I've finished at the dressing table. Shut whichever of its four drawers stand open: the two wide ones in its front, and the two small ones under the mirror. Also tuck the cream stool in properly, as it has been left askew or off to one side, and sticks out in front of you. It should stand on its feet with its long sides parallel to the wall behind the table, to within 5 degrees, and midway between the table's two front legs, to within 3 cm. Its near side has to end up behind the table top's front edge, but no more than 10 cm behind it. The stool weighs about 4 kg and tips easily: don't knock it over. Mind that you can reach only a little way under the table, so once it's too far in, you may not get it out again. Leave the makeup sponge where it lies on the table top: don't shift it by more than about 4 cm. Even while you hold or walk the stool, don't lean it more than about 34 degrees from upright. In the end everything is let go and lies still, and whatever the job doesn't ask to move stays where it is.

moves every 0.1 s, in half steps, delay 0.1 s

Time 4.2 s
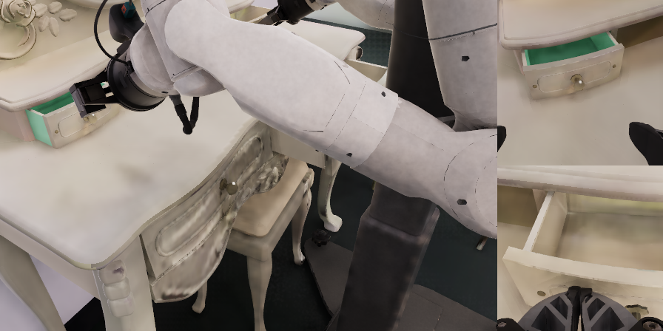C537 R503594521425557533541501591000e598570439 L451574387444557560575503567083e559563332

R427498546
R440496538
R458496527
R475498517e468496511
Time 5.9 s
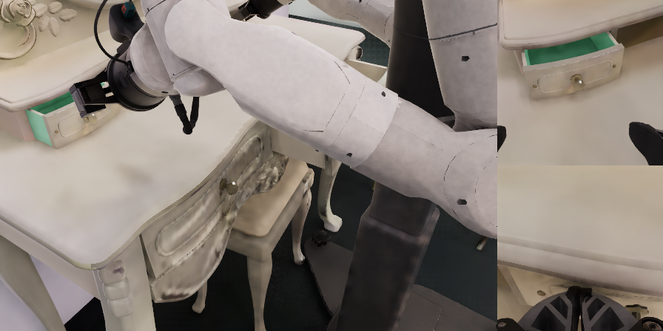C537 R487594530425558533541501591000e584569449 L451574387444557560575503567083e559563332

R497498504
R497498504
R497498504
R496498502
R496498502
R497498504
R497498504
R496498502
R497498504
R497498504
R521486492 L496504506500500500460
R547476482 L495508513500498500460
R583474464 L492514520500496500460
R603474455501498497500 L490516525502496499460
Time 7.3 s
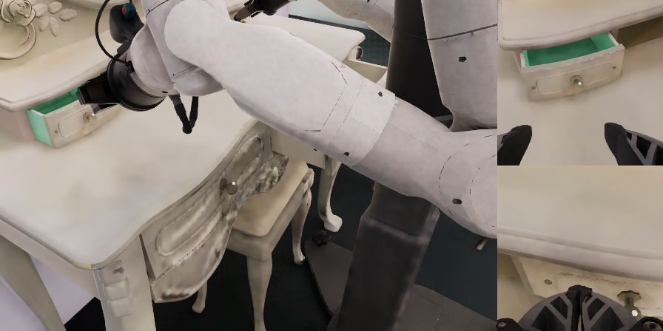C537 R493590527424557533540501592000e589569446 L450575389444557559574503567043e559564333

R616486442501494497500 L488518530502496499464
R621500433501490497500e597486429 L487522533501496497481
R623514429498488496500e595476421 L488522535501496497500
R621516428498488496500 L488522535502496499500
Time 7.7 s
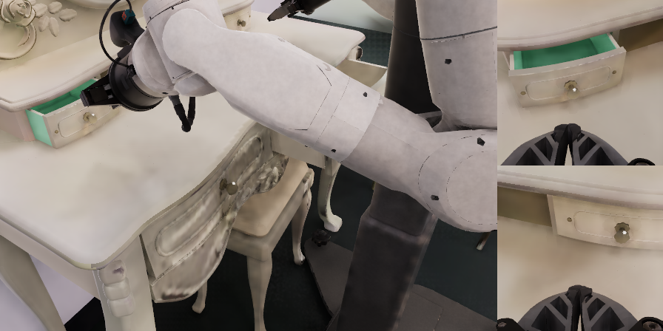C537 R515587515423557528534500594000e607568434 L447578395442557558572502569000e557566338

R622518430500488496500 L488522535502496499500e496512542
R621520428498488496500 L485522534500496500500e495512545
R621520428498488496500 L487520537502496499500
R623522429499488494500 L488522535502494499500
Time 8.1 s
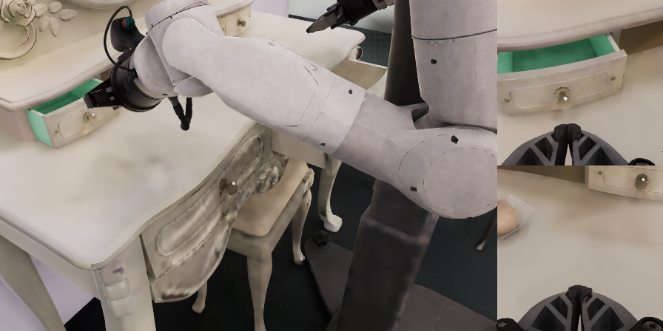C537 R538590500420557520524500597000e624558418 L445583402440557556570502572000e556568346

R625526433499492494500 L488522535
R624528435497498495500e554404432 L486522536501496497500
R625530437497502493500e548400439 L485522534
R628536438496502491500 L488522535500496500500
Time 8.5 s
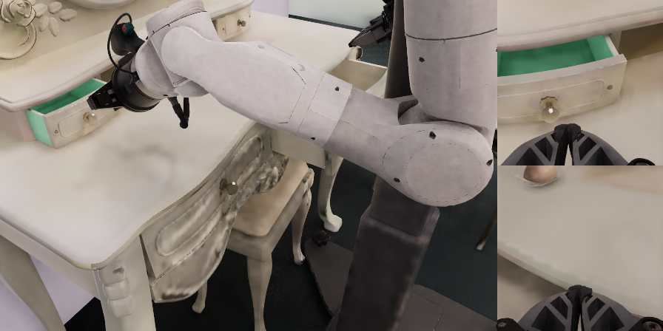C537 R561593487420558516519499598000e635541403 L442587408439557555567501574000e555569352

R625538442497504493500 L488520530500494500500e501502544
R623538443497504493500e523420469 L491518531e500502547
R589562450495504489500e524448490 L487514528502498499500
R556588455494500483500 L485512525
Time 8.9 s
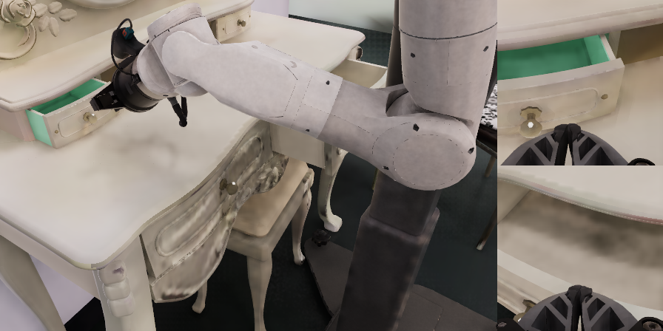C537 R584601476423561517521499598000e638527395 L439591414437558553565501576000e554569360

R511590468495500485500 L483508519
R489588483495500485500 L482508518
R465562501497500493500e515526531 L481506516
R452538516e525522539 L481504516
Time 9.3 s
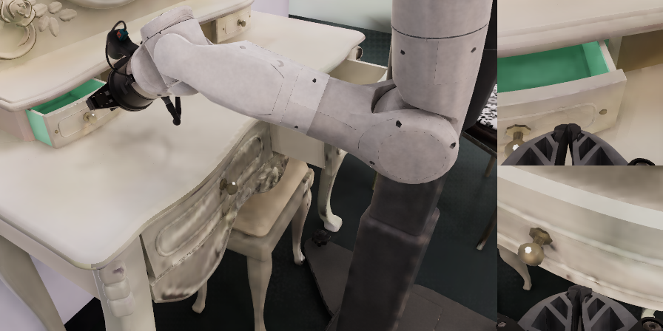C537 R587619471430570515521499598000e639529396 L436593418437558553564500577000e551570363

R448518521 L482504513e486500522
R446506526 L481504511e486500522
R438498537 L478502515
R431498542e502540541 L473500518
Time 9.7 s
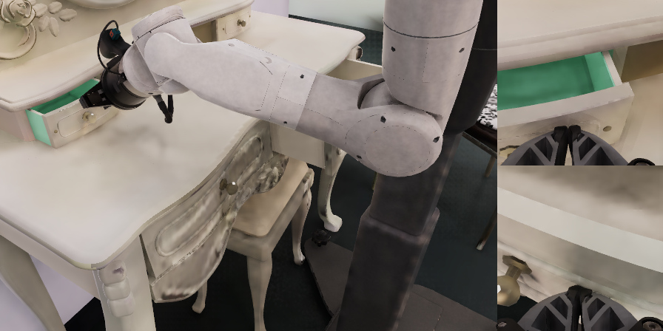C537 R578623475431571514521501598000e641535403 L432593421437558553564500576000e547570367

R416494552e498550550 L473500518
R412494552 L472500516
R411492554 L477500513
R413492553 L481500511
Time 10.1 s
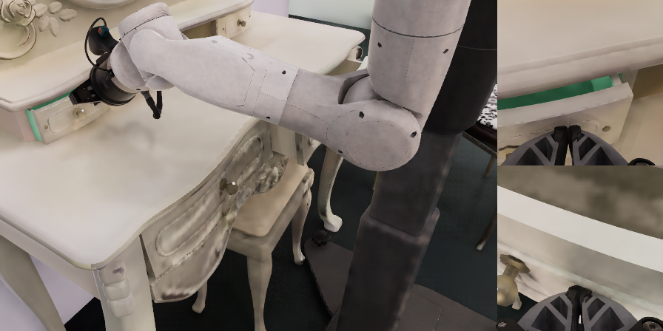C537 R563623485431571514521501598000e639544411 L427594424437558553564500576000e542570370

R431494540 L485500510
R448494530 L487500506
R472498516 L489500505
R483498511 L487498506e493496517
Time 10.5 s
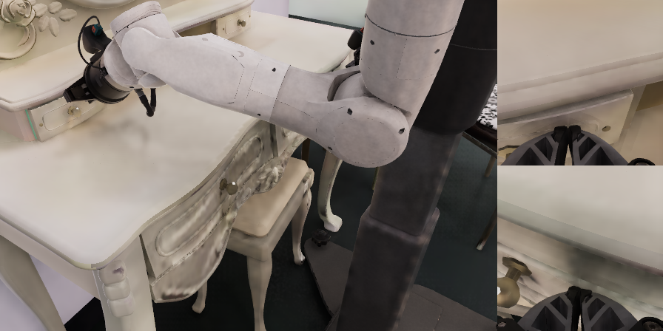C537 R551623492431571514521500598000e634553419 L424594426438558553564500576000e539569371

R490498507 L489498505e493496519
R490498507 L492498506
R494500505 L495498504
R496500502 L497498504
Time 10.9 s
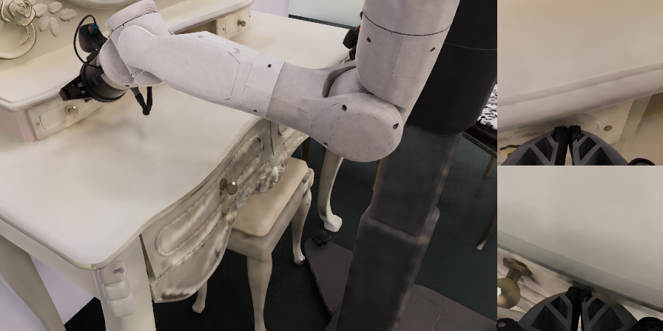C537 R549623493431571514521500598000e633554420 L423594427437558552564500577000e538569373

R496498502
R497498504
R497498504
R497498504
R497498504
R497498504
R496498502
R496498502
R497498504
R497498504
R497496504
R497496504 L496500502
R497498504 L495500503
R497498504 L495500503
R497496504 L495498503
R497496504 L495498503
R497498504 L495498503
R497498504 L495498503
R497496504 L495498503
R497496504 L495498503
R497498504 L495498503
R497498504 L495498503
R497496504 L495498503
R497496504 L495498503
R497498504 L495498503
R497498504 L495498503
R505498497501500497500 L515488486
R514500491500500496500 L536478469
R525506483499498494500 L566472444
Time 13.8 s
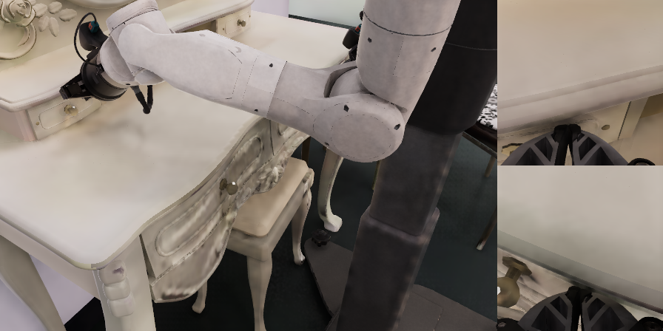C537 R549622493431571514520500598000e634554420 L424592425437557553564500576000e541569372

R535512476497498493500 L581470430
R542512471497498490500 L592480415500504500500
R549512468497498488500 L599494410500510500500
R548516470497498488500 L601506407497512499500
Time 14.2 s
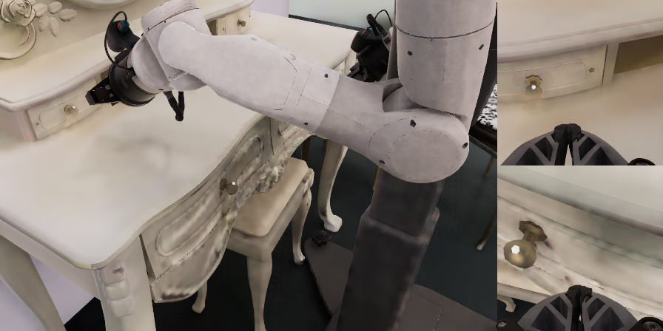C537 R556624489435575513519500598000e637550418 L442588411439557555567499575000e556569361

R547520473496498487500 L601508411497514499500
R544526481498496487500 L600510412497514499500
R540532485501492488500 L599512410496512500500e595442454
R536540492505488491500 L601516411497512499500
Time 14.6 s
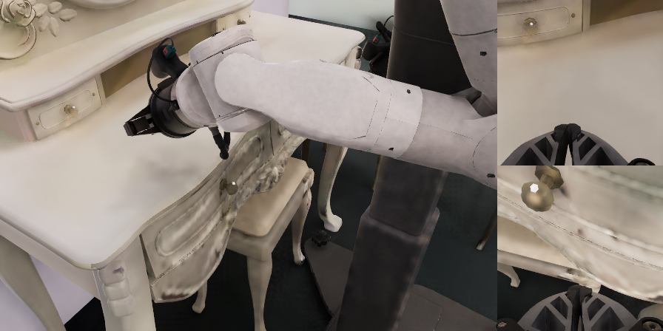C537 R564628484441580510516499599000e640547417 L462589393445557561574500567000e576561348

R531546496505484493500 L607520413496512497500
R529554504505482493500 L605530418493512495500
R523556511508482494500 L603536428492512493500
R520558515508482494500 L597550440489510490500e552424466
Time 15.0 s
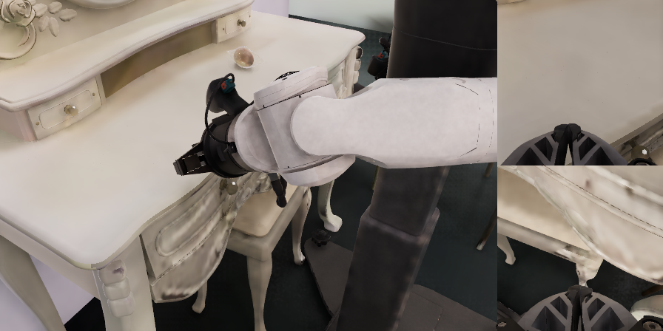C537 R570638485444582508504493600000e642547421 L483594377452560564580501560000e593546342

R520560515505482493500 L596562447485510487500e543426464
R519560517507482492500 L585576468485510487500
R519560515508482494500 L570588484483508488500
R518560514506482495500 L553604508487506491500
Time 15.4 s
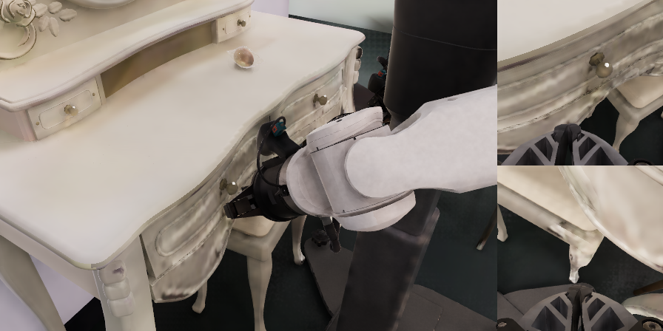C537 R573650489446584506490487599000e642551429 L501607368461569560584501554000e600535338

R520560515507482492500 L539616521488504493500e486516489
R519554515507484492500 L528622535489504492500e473532486
R515550513506484495500 L524624540487504491500
R514542511505486496500 L520626541487504491500
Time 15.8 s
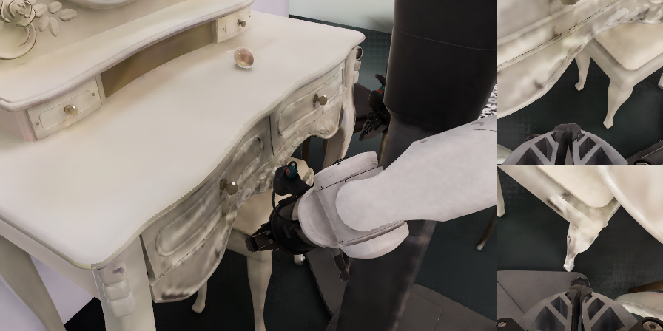C537 R576661492449586504477482596000e640554437 L508631373466577554586503551000e597539338

R513538509505490496500 L519626540488504493500
R511532508503492496500 L518614533489504492500
R512528506503492496500 L519600531490504494500e460542508
R510520506503494496500 L514572520491502495500e469528504
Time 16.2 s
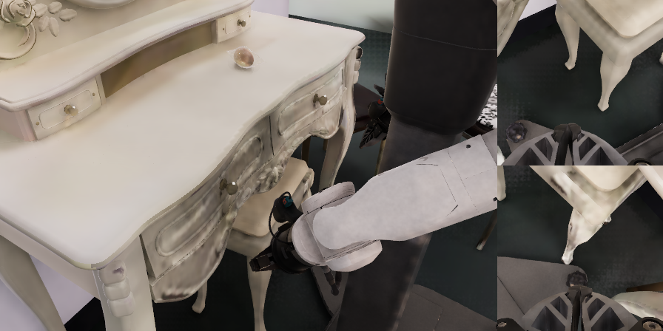C537 R578668494451587503469479593000e637556442 L511655381470583548588504548000e590549342

R508514503501496497500 L515550513495502494500
R504506503 L506524504
R504504500 L504508498
R504502498 L501502497
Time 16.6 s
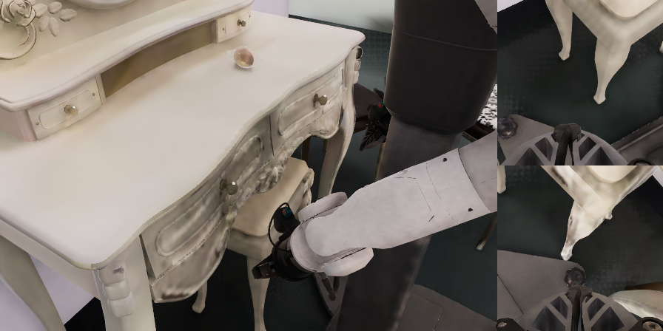C537 R579670495451587503467478592000e636557444 L512664383473585546588503547000e586553343

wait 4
R499510498512488497500
R495518498523474493500
R488530494533462491500
R483536497544454490500
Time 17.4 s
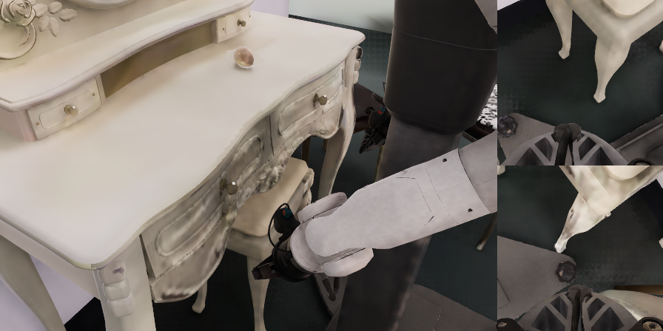C537 R579673495454588508454468583000e636557445 L512664383473585546588503547000e586553342

R480540492546450489500
R482542491543452488500
R476546496545452487500
R470550497545450487500
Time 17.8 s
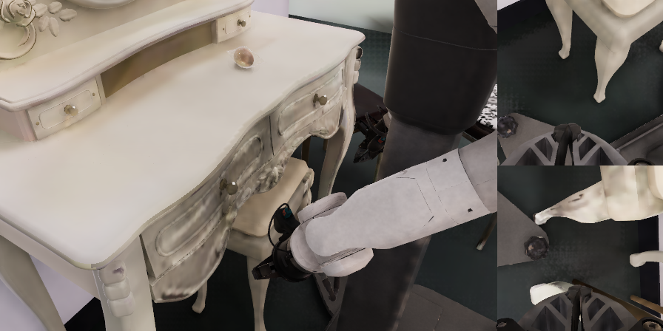C537 R575681495456587523427451547000e632559448 L512664383473585546588503547000e586553342

R464544500545452487500
R464538504545454487500
R454532507542462486500
R449530514540468487500
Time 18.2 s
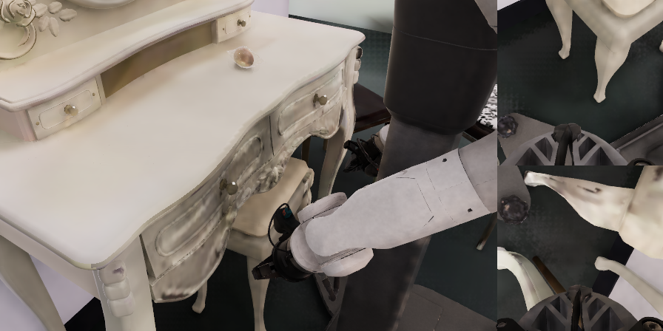C537 R569689497454581537413451500000e621565452 L512664383473585546588503547000e585553342

R436522520523482493500
R435516527507494497500
R435504531
R442502528
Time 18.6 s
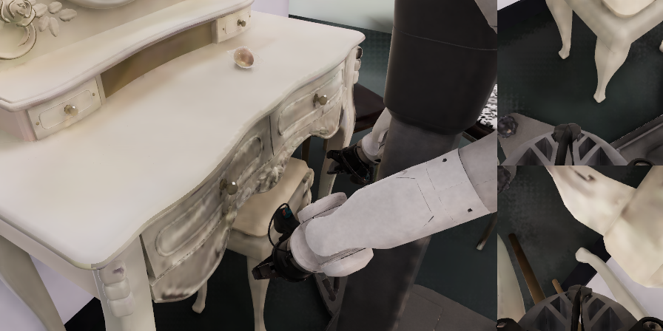C537 R557693502453577544412456483000e603569456 L512664383473585546588503547000e585553342

R451500522
R454500520
R473500509
R488500503
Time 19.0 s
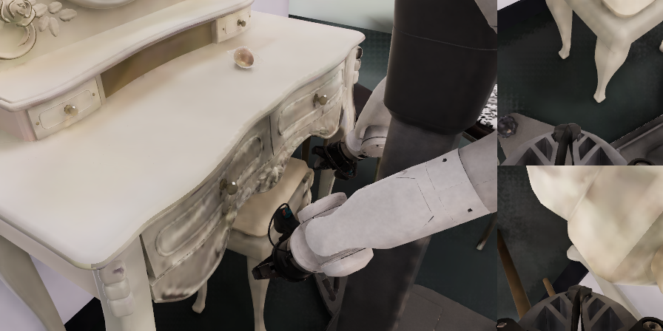C537 R548693506453577544412456483000e590568459 L512664383473585546588503547000e585553342

R501502497
R498502496
R496502497
R498502496
R496502497
hold
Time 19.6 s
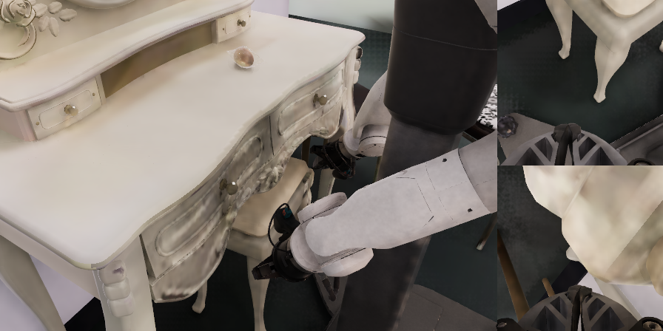C537 R548693506453577544412456483000e587568460 L512664383473585546588503547000e585553342

hold
hold
hold
R495502489
R488502479
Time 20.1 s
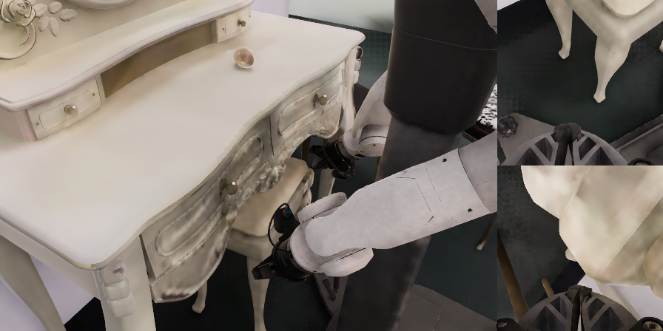C537 R547693506453577544412456483000e587568459 L512664383473585546588503547000e585553342

R483502470
R484500472
R483500468496500500500e546508480
R474500455493496503500
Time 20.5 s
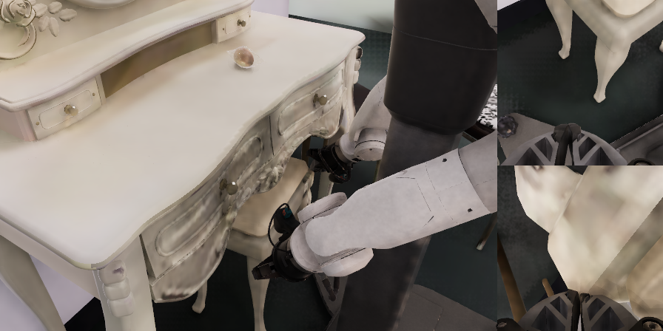C537 R545693503455577545411457484000e590569457 L512664383473585546588503547000e585553342

R465502441487494506500
R458502436486494507500
R455502431478498509500
R455502431471504509500
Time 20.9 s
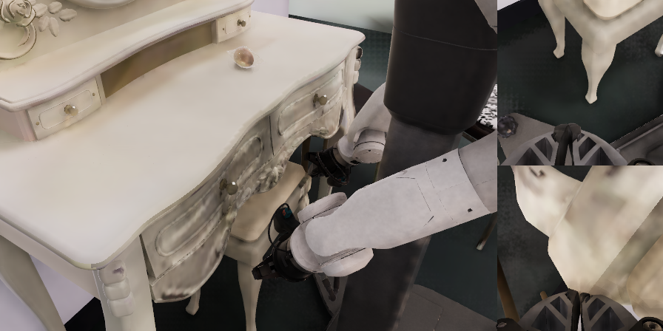C537 R542694496454579540412455487000e595569454 L512664383473585546588503547000e585553342

R454500433468506511500
R458498440470510512500
R457498443471512509500
R456498441472514507500
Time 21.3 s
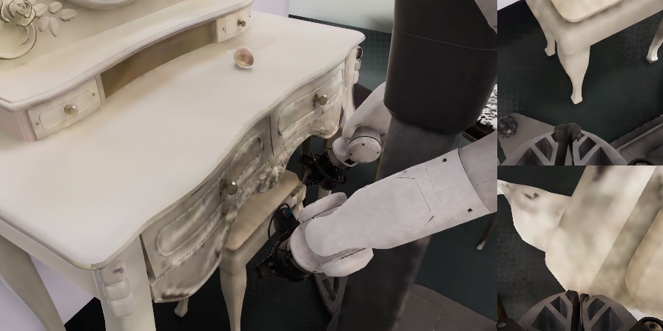C537 R538695485452584526414450503000e597570452 L512664383473585546588503547000e585553342

R459496447475514508500
R461496452479512508500
R470494470487504506500
R479494484495500504500
